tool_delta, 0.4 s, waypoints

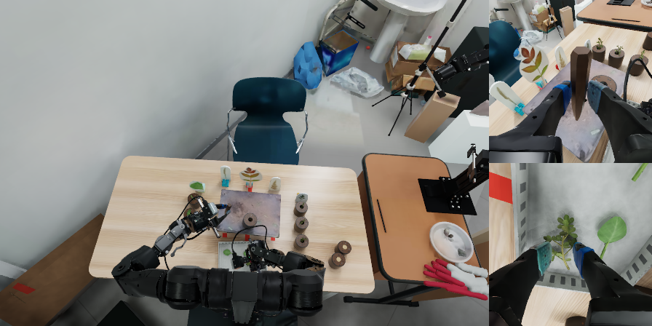R 72 1294 297, 0 100 0, -28 0 96, 21. L -41 1049 439, 81 27 52, 51 13 -85, 17. Camera 1309, 2 85 52, 100 -2 0

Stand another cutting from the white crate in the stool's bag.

R501499476499500501496 L500501501500501500483
